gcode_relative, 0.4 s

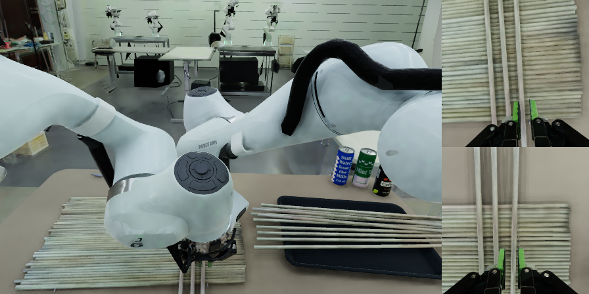R 574 34 53, 18 1 -98, 7 -100 0, 17. L 347 17 50, 39 3 -92, 6 -100 -1, 17. Camera -89 -15 554, 89 0 -45, 1 -100 2

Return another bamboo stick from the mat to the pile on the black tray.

T1 G91 G1 X-0.4 Y-2.3 Z-25.0 A-0.1 B0.0 C-1.5 S16.9
T2 G91 G1 X-0.3 Y3.8 Z-25.0 A0.0 B0.1 C-1.5 S16.9
